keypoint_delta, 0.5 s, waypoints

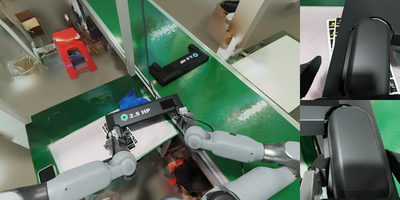R 192 865 460, 1 67 74, 97 -20 16, 68. L -188 855 316, -29 72 63, 84 -13 53, 97. Camera 939, 0 84 54, 100 0 0

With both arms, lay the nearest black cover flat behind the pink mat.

R500500500539492507462508494 L498505503458507475541494526
